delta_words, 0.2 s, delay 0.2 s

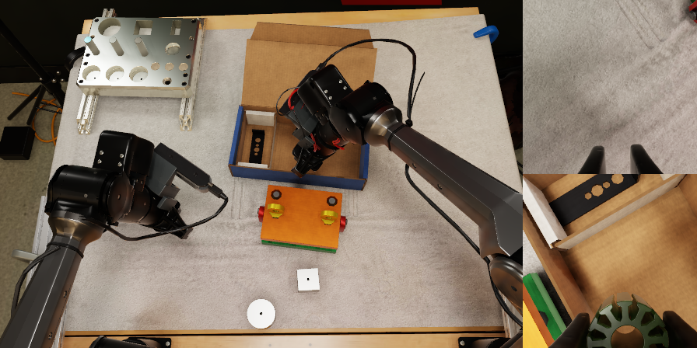R 36 753 349, -28 94 20, 58 1 82, 39. L -194 692 219, 15 97 20, 80 0 -60, 13. Camera 853, -6 93 37, 100 7 0

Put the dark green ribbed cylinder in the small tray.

R left 54 up 12 away 29 tipaway 1 ccw 11 tipleft 1 close 7 L tipaway 0 close 1
